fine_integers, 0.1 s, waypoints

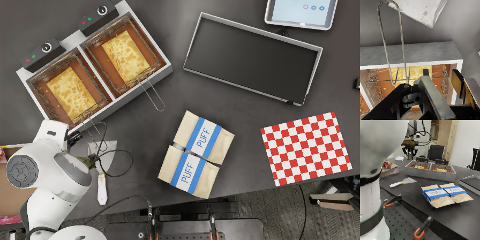R 500 411 200, 25 17 -95, -52 86 2, 36. Camera 451 -1 1072, 13 5 -99, 1 -100 -5
49963,41053,20006,-7603,27443,1481,3613

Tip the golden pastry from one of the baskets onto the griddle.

53933,46076,19006,-7841,26617,1423,3594
